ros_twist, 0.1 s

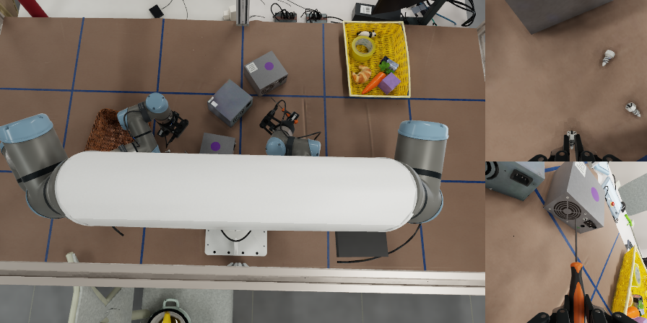R 441 -227 116, 66 -30 -68, 50 -50 71, 24. L 409 307 27, 0 0 -100, -84 54 0, 11. Camera -147 -9 1627, 25 -1 -97, 1 -100 1

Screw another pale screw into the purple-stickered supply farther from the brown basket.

right_twist: {linear: {x: 0.000, y: 0.000, z: -0.001}, angular: {x: -0.33, y: -0.30, z: -0.01}}
right_gripper: {position: 0.000}
left_twist: {linear: {x: 0.099, y: -0.263, z: 0.108}, angular: {x: 0.01, y: 0.00, z: -0.15}}
left_gripper: {position: 0.000}
